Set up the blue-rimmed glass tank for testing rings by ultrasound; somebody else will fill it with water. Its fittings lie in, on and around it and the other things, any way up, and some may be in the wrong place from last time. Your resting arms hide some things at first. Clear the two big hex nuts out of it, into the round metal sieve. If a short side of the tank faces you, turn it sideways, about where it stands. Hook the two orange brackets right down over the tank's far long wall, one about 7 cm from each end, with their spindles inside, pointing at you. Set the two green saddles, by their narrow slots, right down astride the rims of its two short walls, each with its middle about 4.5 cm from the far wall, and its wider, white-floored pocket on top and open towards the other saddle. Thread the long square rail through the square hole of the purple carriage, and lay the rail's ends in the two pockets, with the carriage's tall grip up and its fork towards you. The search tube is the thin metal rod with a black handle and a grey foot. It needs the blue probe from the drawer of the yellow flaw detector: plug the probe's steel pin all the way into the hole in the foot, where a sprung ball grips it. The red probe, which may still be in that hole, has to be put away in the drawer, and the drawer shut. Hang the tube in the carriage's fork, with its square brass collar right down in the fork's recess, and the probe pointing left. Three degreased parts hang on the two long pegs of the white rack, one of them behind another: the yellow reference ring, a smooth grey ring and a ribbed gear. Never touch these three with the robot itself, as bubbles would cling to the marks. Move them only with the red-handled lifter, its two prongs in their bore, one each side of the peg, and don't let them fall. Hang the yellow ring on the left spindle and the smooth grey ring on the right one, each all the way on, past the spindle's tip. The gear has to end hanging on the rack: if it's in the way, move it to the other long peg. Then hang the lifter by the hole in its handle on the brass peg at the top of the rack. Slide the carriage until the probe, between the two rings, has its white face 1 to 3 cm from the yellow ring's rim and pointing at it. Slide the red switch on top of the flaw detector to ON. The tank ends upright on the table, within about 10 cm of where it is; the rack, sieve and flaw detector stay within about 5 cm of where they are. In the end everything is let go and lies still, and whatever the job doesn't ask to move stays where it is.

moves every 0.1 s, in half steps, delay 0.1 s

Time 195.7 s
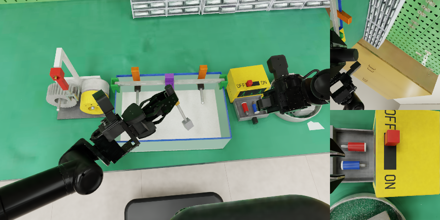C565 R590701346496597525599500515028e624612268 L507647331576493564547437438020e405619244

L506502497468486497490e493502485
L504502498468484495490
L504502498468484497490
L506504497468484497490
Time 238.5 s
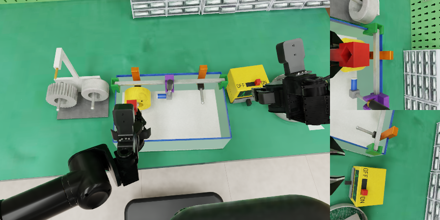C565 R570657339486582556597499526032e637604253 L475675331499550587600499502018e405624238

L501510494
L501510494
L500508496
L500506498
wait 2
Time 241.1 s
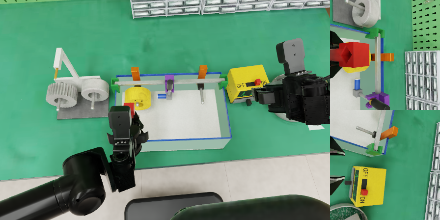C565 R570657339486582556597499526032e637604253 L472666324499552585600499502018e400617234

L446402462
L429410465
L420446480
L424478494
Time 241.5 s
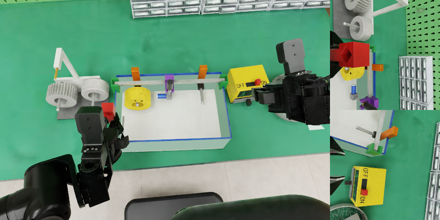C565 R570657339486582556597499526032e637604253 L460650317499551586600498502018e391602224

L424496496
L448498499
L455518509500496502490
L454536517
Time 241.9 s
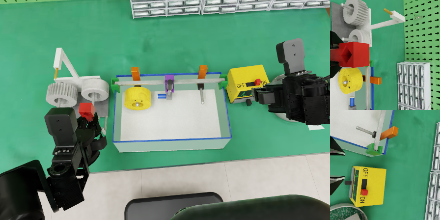C565 R570657339486582556597499526032e637604253 L449651317499551586600498502018e387593216

L442548518
L461532512
L472536515
L477544524
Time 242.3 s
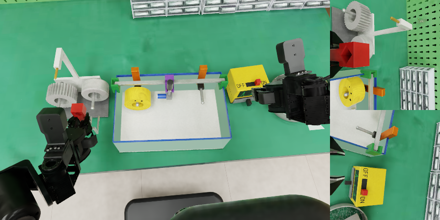C565 R570657339486582556597499526032e637604253 L441659321498551586600499503018e388595216

L478550522
L482540518
L489524511
L493518509
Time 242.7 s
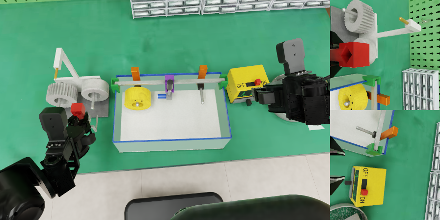C565 R570657339486582556597499526032e637604253 L438667325498551586600499503018e389599218

L493518509
L493518509
L493514507
L495510508
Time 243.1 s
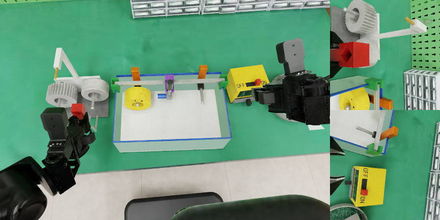C565 R570657339486582556597499526032e637604253 L436671326498551586600499503018e389601220

L495510508
L495512508
L495512506
L498506504
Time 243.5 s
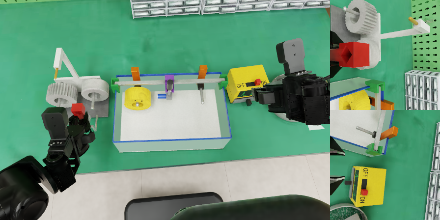C565 R570657339486582556597499526032e637604253 L435674327498551586600499503018e390602220

hold
hold
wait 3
L501496514502498500490
L501496528
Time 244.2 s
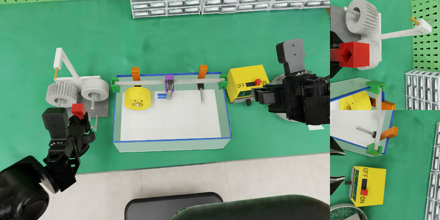C565 R570657339486582556597499526032e637604253 L436674328498551586600499503018e390603222

L499496546
L496494558
L494492562
L494492562
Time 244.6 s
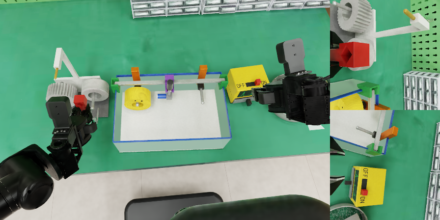C565 R570657339486582556597499526032e637604253 L435674338498551586600499503018e392607227

L494494562
L496494562
L496492556
L495492548
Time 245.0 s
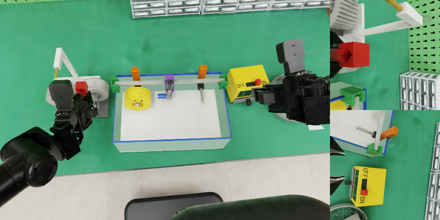C565 R570657339486582556597499526032e637604253 L435674351497551586600499503018e396610234

L496494540
L497496532
L497496526
L496496522
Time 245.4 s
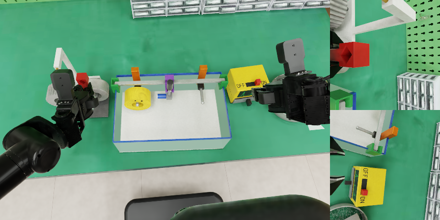C565 R570657339486582556597499526032e637604253 L435674356497551586600499504018e398612237

L498494518
L499486514
L499478514
L499482510
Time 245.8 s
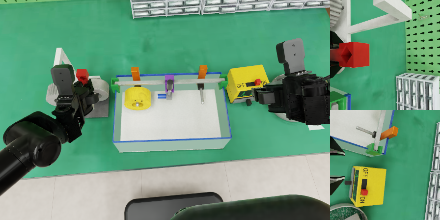C565 R570657339486582556597499526032e637604253 L434673359497551586600499504018e399612239

L499490506
hold
hold
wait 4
L500486500
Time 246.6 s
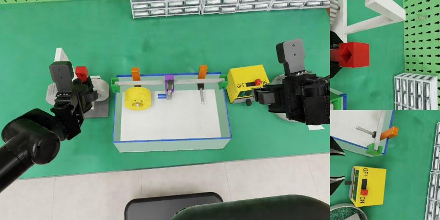C565 R570657339486582556597499526032e637604253 L434671359497551586600499504018e398611239

L500474500
L499470490
L498472480
L500486458
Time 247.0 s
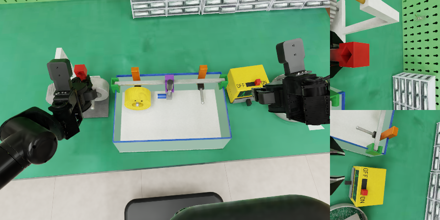C565 R570657339486582556597499526032e637604253 L435667357497551586600499504018e396609237

L502496440
L501504430
L503506430
L503504430
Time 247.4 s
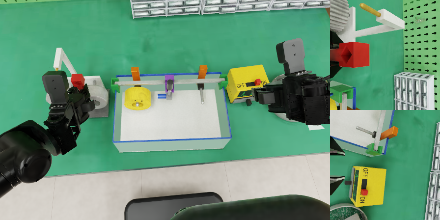C565 R570657339486582556597499526032e637604253 L435666345497550586600499504018e393605229

L505504428
L503504428
L503506428
L505494432
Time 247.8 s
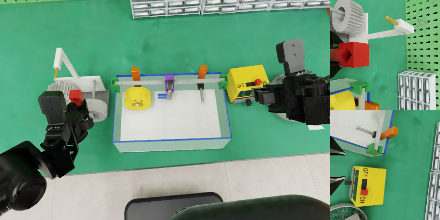C565 R570657339486582556597499526032e637604253 L435666332497550587600499504018e389600221

L507482434
L511444451
L512416465
L514392477
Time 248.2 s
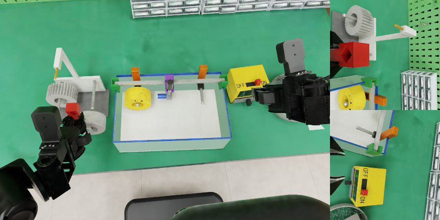C565 R570657339486582556597499526032e637604253 L437657321497552585600499504018e387591214

L514388477
L524392478
L534396481
L553424491504502498490
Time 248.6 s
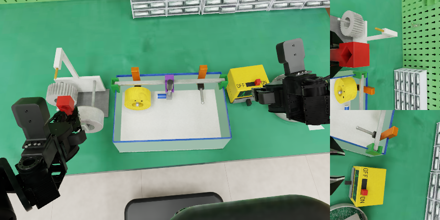C565 R570657339486582556597499526032e637604253 L442637316497552585600499505018e386583211

L564452500
L568472501
L568490505
L571504509
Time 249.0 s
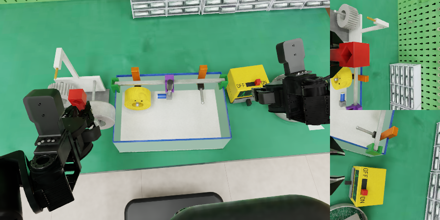C565 R570657339486582556597499526032e637604253 L454630316497551586600499505018e388589218

L571516509
L567524511498502496490e530582557
L565532513e537584554
L561532512
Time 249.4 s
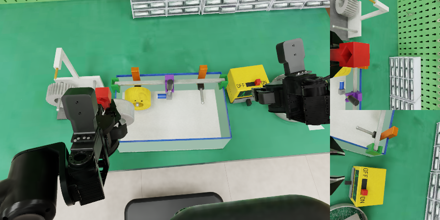C565 R570657339486582556597499526032e637604253 L468634319498551586600497504018e393604231

L563534512
L565536513
L563536510
L561536510500502498490
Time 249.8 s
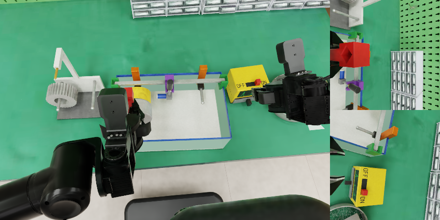C565 R570657339486582556597499526032e637604253 L480640322498551586600497504018e402617241

L563538510
L561538510
L561536510
L563536512
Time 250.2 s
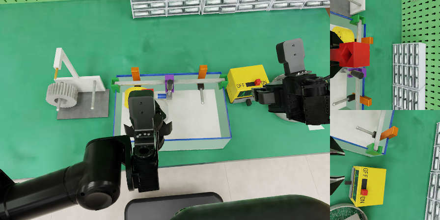C565 R570657339486582556597499526032e637604253 L493647325499550587600496504018e413626247

L561536510498502500490
L561536510e559544510
L561536510e564546504
L561536510
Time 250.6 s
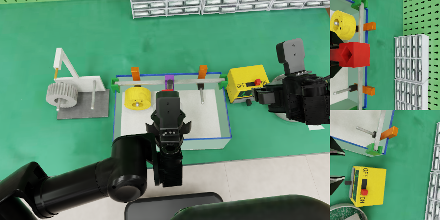C565 R570657339486582556597499526032e637604253 L506654327500550586600496503018e425633251

L559534512498500498490
L563536510
L561534510
L561534510e561528494
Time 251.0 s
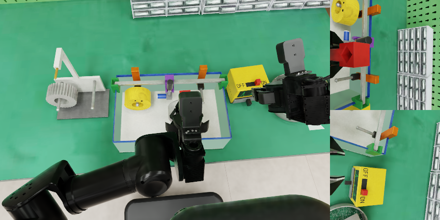C565 R570657339486582556597499526032e637604253 L518660330500551586600495503018e437639253

L555532510500502498490e557528490
L546530505
L533522507
L522512502
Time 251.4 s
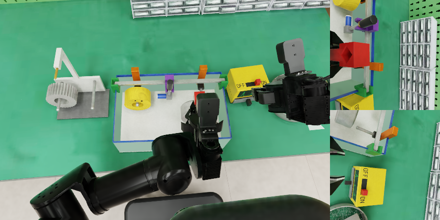C565 R570657339486582556597499526032e637604253 L527665332501551586600494502018e446642253

L518512500
L520512502
L522512502
L518508502
